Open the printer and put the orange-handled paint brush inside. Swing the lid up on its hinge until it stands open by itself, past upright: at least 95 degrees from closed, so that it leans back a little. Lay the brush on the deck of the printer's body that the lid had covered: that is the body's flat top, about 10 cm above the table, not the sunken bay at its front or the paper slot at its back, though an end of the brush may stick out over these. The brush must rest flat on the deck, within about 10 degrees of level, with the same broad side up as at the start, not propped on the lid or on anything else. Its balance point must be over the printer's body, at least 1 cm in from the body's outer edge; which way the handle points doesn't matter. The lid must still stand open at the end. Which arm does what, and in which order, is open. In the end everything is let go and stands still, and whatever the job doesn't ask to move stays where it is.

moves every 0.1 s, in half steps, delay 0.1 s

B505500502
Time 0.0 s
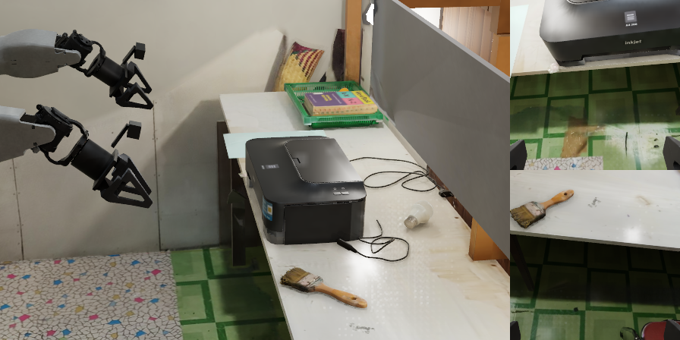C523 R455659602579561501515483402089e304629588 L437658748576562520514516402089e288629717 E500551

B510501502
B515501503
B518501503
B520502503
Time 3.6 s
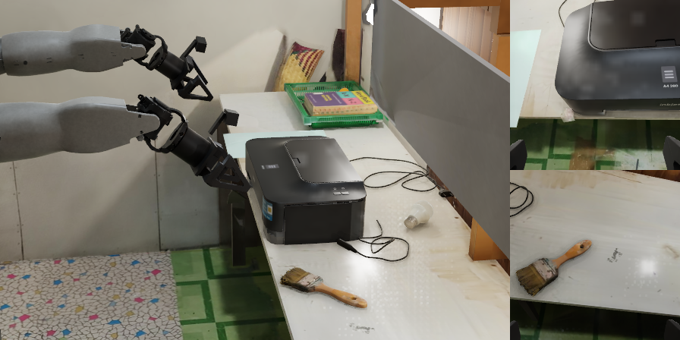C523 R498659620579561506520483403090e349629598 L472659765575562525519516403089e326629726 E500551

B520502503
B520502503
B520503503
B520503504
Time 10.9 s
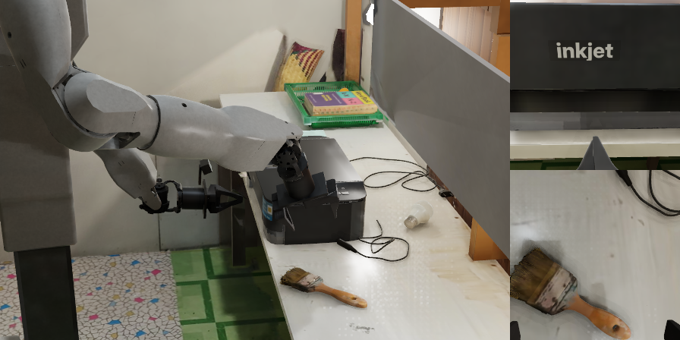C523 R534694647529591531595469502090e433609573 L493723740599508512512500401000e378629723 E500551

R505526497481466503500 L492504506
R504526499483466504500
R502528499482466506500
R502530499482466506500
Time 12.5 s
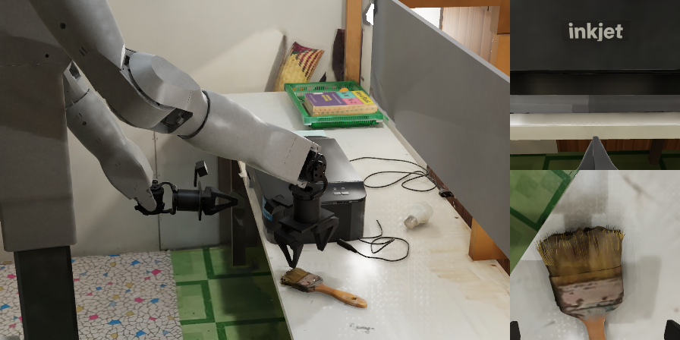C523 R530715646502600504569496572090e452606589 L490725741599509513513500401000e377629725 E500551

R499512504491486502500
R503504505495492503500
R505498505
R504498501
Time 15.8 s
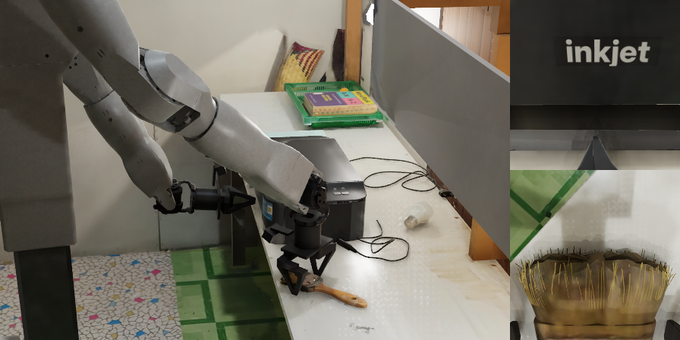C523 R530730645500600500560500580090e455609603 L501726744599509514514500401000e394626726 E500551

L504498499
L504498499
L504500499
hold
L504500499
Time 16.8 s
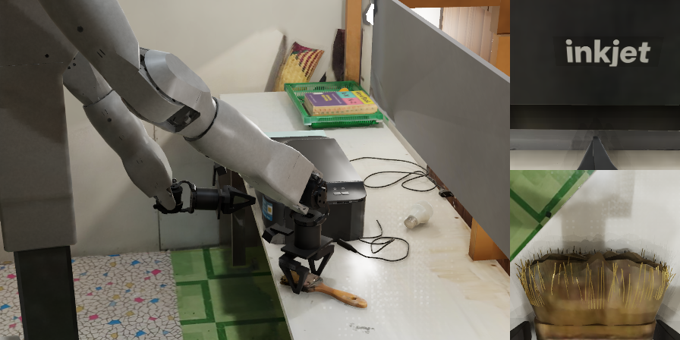C523 R530730645500600500560500580064e455609603 L501726744598511515515500401000e392627726 E500551

R500500500500500500483 L506466502502502486500
R500500500500500500483 L504452501503502480500
R500500500500500500483 L499440502504500478500
R500484500 L498420499504500478500
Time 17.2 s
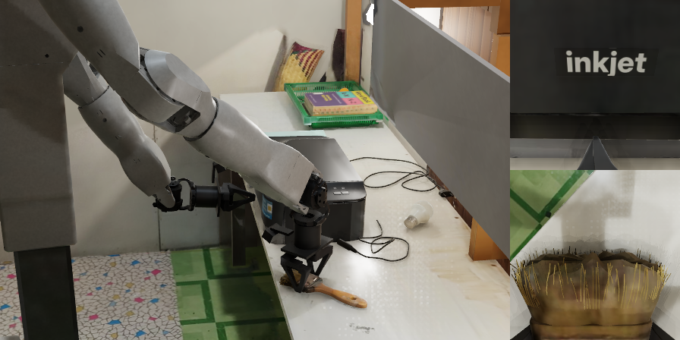C523 R530730645500600500560500580064e455608602 L501721744599506514514500401000e385628725 E500551

R500470500 L498410501504500478500
R499448504 L501396502503502480500
R500438492 L506390502502502484500e413506517
R505452487501508498490 L514392504502500492500e419502518
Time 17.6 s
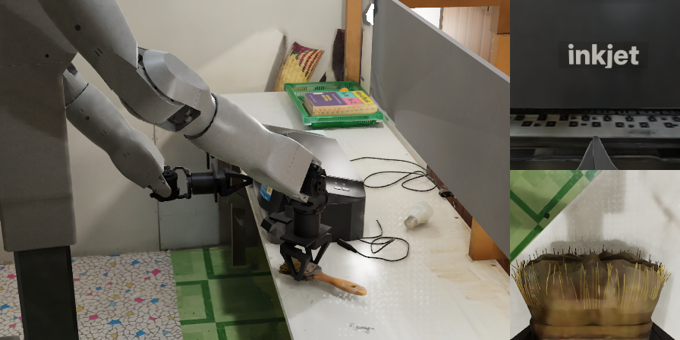C523 R530721648500600501558500582064e455607598 L500706744599498514514500401000e371630725 E500551

R505474489501512498490 L519402505502502501500
R496490491498512501490 L518408509499500504500
R492496500499508502490 L511430505
R496488507502512501490 L517434505499500504500
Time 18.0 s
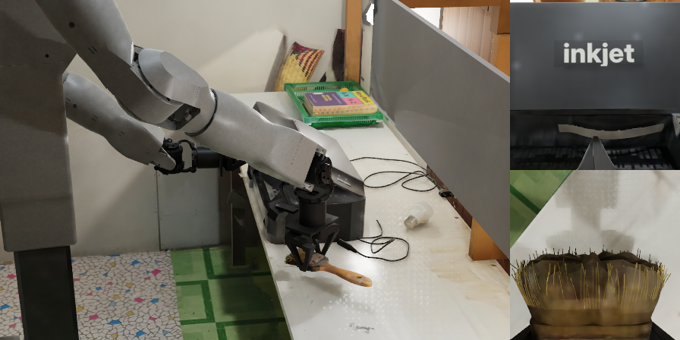C523 R532717644501600499563500578064e455606593 L504692744599501514514500401000e360630727 E500551

R501482504502518501490 L523436506499500512500
R503476503500520500490 L530418506499500512500
R501484502500512500490 L521436506
R501486498500514500490 L527442507498500506500
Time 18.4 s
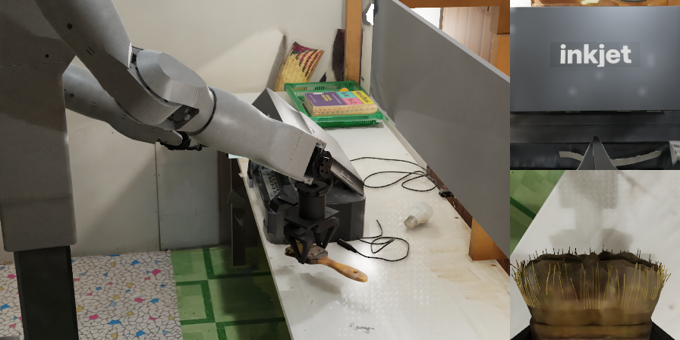C523 R533713647501600500570499571064e454606592 L508681744598511514514501401000e356629728 E500551

R499484496499518502490 L533444507497500512500
R501478496499520502490 L541430511498500514500
R502484501502514501490 L533438509
R502484501502514501490 L539440510499500504500
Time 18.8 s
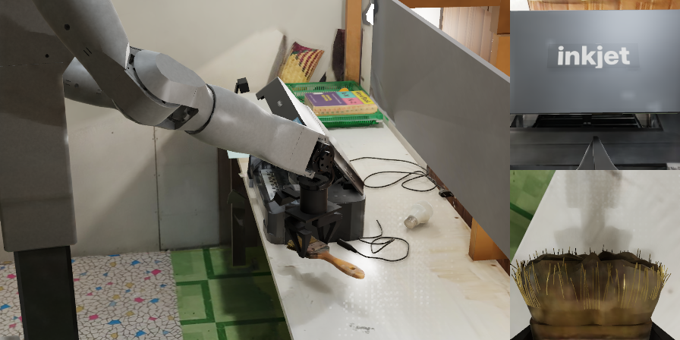C523 R533710647501600500577499563064e454606591 L514672745597521514514501401000e358630729 E500551

R501482498500518500490 L541446509497500512500
R501478498499520502490 L549436511498500514500
R502486499500514500490 L541442511
R504486499500514500490 L545446510499500504500
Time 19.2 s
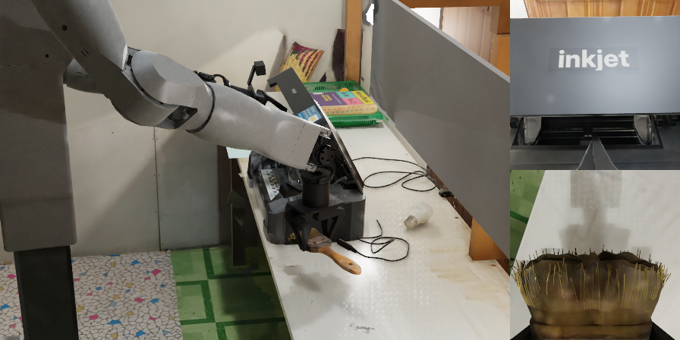C523 R535706647501600500584499554064e454606590 L523662747595530513513501401000e365630731 E500551

R502482501500516500490 L549456509497500512500
R504476501502520501490 L558454509496500515500
R502484501502514501490 L548452506
R502486499499514502490 L552454507499500504500
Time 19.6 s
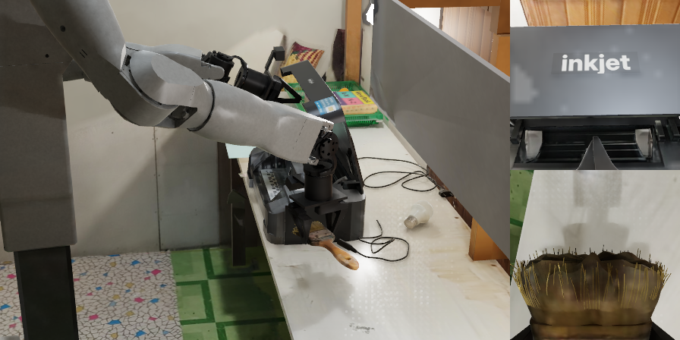C523 R536702648502600501589498545064e453606590 L533655749591539513514501401000e374629732 E500551

R502484499499518502490 L556466508497500512500
R506478502502520501490 L566468509496500515500
R503482503502512501490 L550470507498498508500
R502486501499514502490 L546470508499498504500
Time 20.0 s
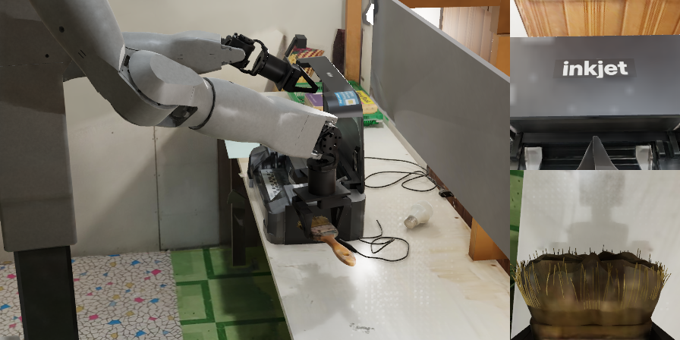C523 R538699648501600501594498535064e454605590 L543650750587548512514501401000e386628733 E500551

R502486499499516502490 L542482505498500506500
R506482502502516501490 L538492504497500510500
R505484503502514501490 L531498506498500508500
R501492502499508502490 L520498503
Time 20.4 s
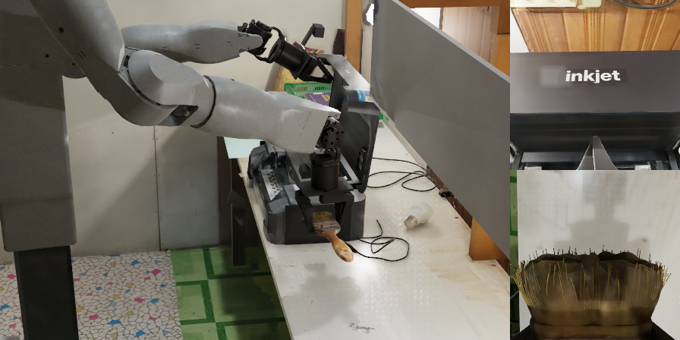C523 R539696647501600500597499526064e454605590 L550647751584552512514500401000e395626733 E500551

R500492500499508502490 L516498502499500504500
R504490501500510500490 L514502504
R504490499500512500490 L514504502499500504500e516494517
R504490501502512501490 L514502502e516494519
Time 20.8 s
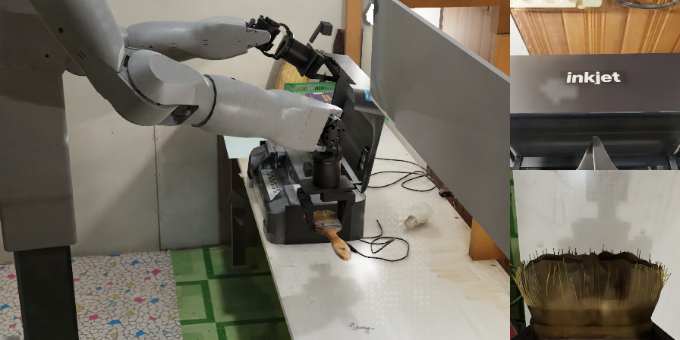C523 R539696646501600499598499521064e454605590 L553646751583554512514500401000e399625734 E500551

R503488503502510501490 L513502505501500504500
R503490503501510502490 L513504507
R501492504501508502490 L509504504
R499494504 L503506503
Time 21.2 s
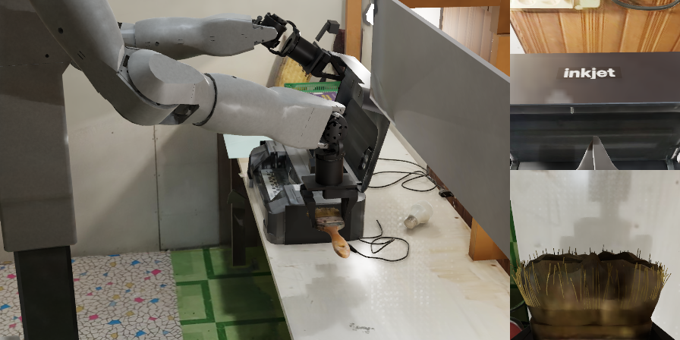C523 R540694646501600500599499515064e454605590 L556645751582556511513500401000e403623736 E500551

L498508501
L496508501
L496508501
L496508499
L498506499
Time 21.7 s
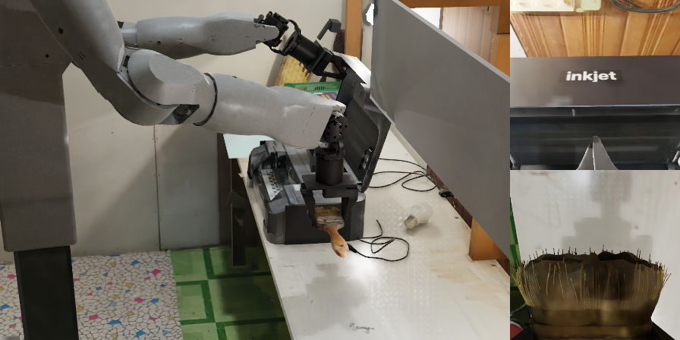C523 R541694646500600500599500514064e454605590 L557645752582556511513500401000e403623736 E500551

L498504501
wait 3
R497500526 L476508498499500502500
R494498554 L449520497
R490498576 L428530500
R492496587 L418540505
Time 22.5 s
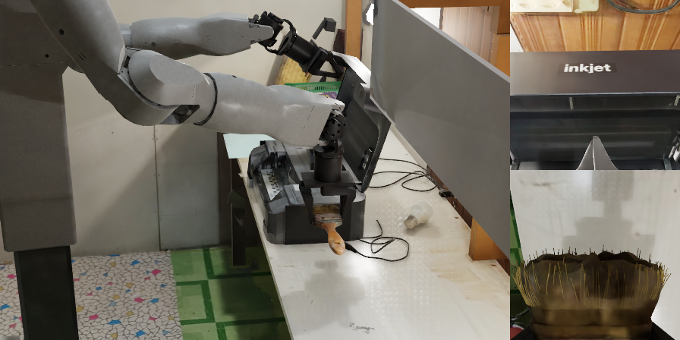C523 R539694651500600500599500512064e454606593 L552644750583555511513500401000e399625736 E500551

R497494584 L417538509
R501494550 L447522507
R501496546 L450516510499500502540
R497498557 L439518513499500504540
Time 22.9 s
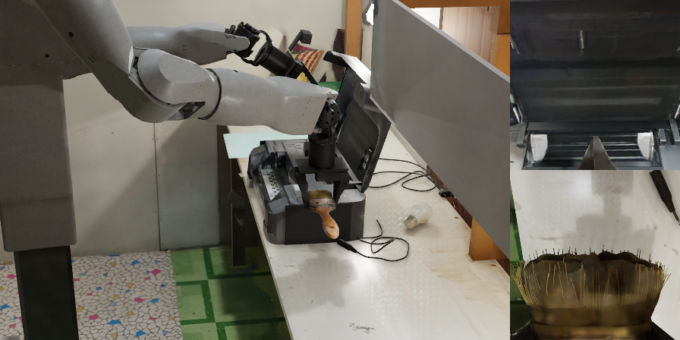C523 R537693667499600502599500513064e456608602 L538652751581557511513500401004e385628736 E500551

R499498568 L427514520499500502540
R499496551 L452512518499500502540e453504523
R496494561 L446522517499500504540e448502524
R498496564 L440516526501500502533
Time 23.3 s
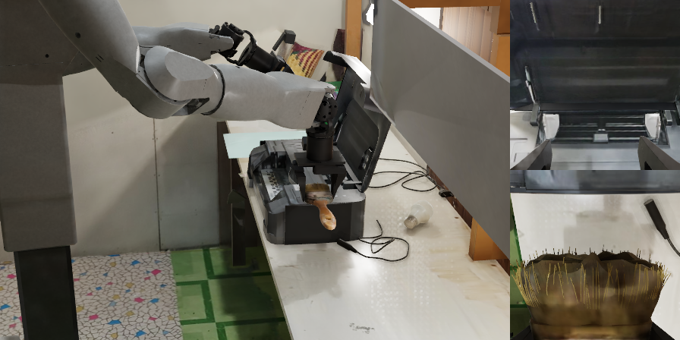C523 R536692678499600502599500513064e457608610 L527655755580558511514499401073e374629739 E500551

R500496570 L428508531502500501516
R502496546 L453506523500500500506
R499494558 L452512527
R500498564 L446508533
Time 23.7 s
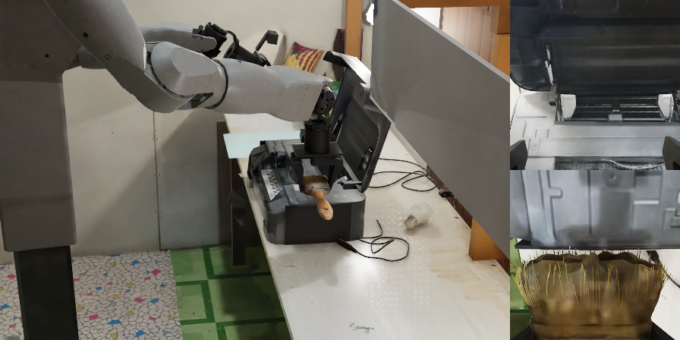C523 R536692687499600501599501513064e459608617 L518655760581558512515501401088e365629743 E500551

R502498573 L436502539
R503496552 L457498536
R501494558 L456506534501500504500
R502498563 L453500537
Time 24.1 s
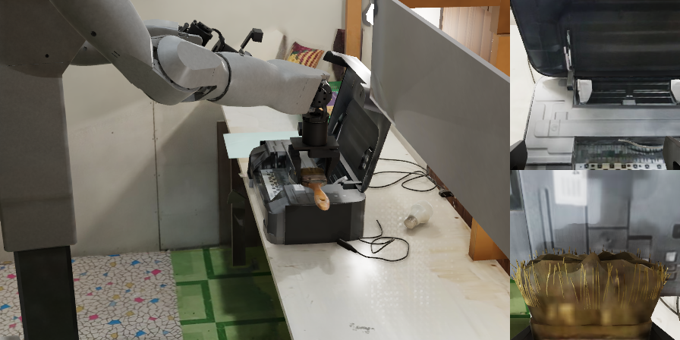C523 R535692699499600501599501513064e460607627 L508655767581558512514501401089e357628747 E500551

R502502571 L443494545e446484542
R504500549 L462494542e463486538
R501498558 L479506517
R501502566 L496506499
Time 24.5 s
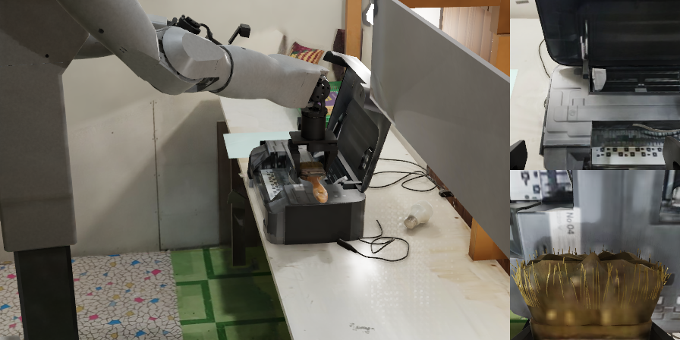C523 R535692709499600501599501513064e460605638 L501654775580558512514501401089e350626752 E500551

R504506573e497478592 L501502490
R501510583 L501498496
R495514590
R498512578
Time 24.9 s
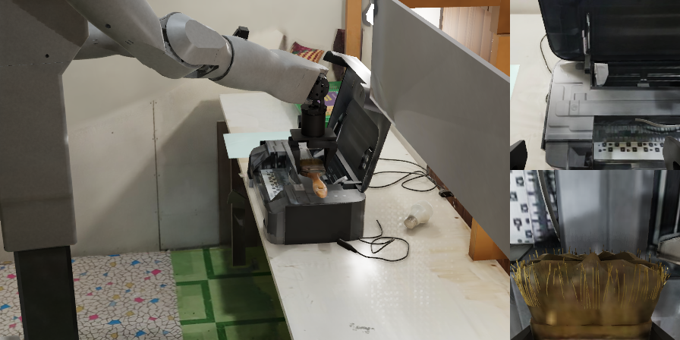C523 R535696723500600499599500512064e460599657 L500655774580559512514501401089e349625752 E500551

R498508555
R503512536 Le500496515
R503518528 Le499512518
R503522513e501488550
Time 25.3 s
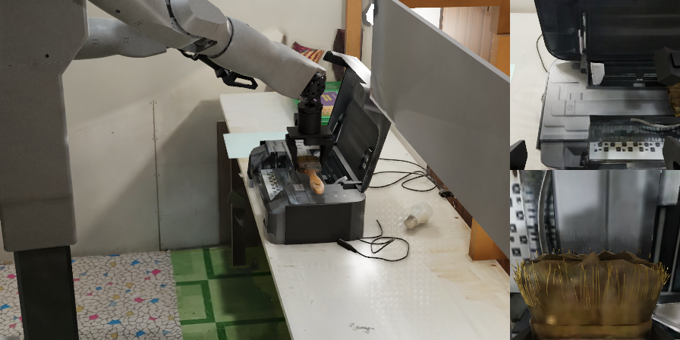C523 R534698731499600501599500513064e459592672 L500655772580559510513499401089e349626753 E500551

R502524515 L500504506
R503526511 L501510502
R501522502 L499508498
R502522499
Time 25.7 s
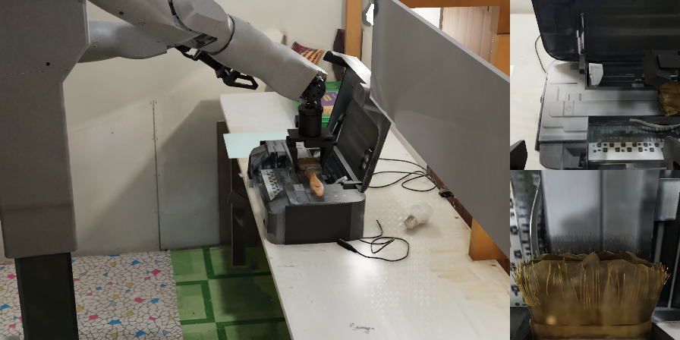C523 R535701734499600501599501513064e460591678 L500656773580559511513500401089e349629754 E500551

R503520497e501514504 L500496500e498512522
R503522497e500514506 Le499512527
R503522495 L501500504
R504514499 L501500498
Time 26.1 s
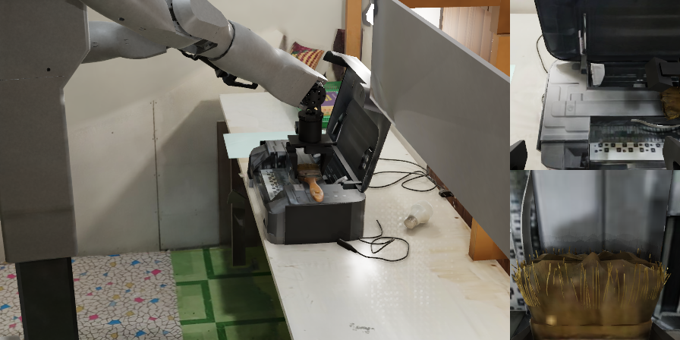C523 R535704733499600500599501512064e460594678 L500655774580559511514500401089e349631757 E500551

R506508500 L500502494
R504506499
R502506499
R502504499
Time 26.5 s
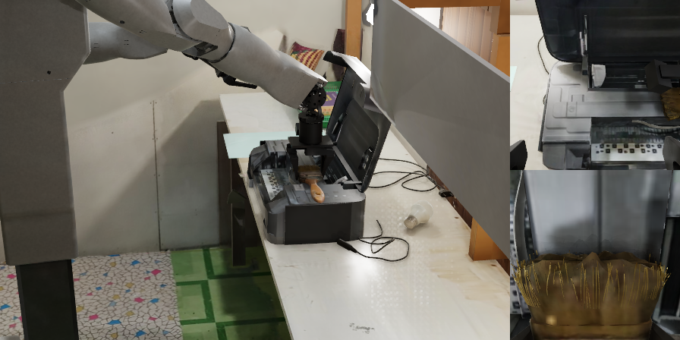C523 R535705733499600500599501513064e460595678 L500655774580559511514500401089e349633757 E500551

R502504499
R502504499 L500504500
R501506498 L499504502
L500504500
L500504500
R500504500
L500504500
L500504500
L500504500
hold
R500504500500500500514 L500504500
